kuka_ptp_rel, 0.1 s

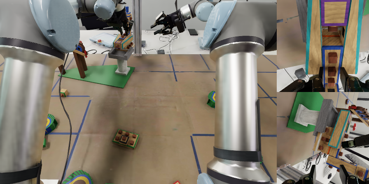R joints 84 -38 46 -97 -29 166, 860 -107 250, 9 87 -49, -17 50 85, 43. L joints -102 -135 -52 -57 90 184, 853 68 233, 41 -11 -91, 27 96 1, 31. Camera -67 -31 587, 74 2 -67, 2 -100 -1

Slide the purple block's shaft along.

R: GRIP(44.0)
L: PTP_REL {A1 -0.01, A2 0.44, A3 -0.20, A4 -0.33, A5 0.00, A6 -0.01}
L: GRIP(33.1)
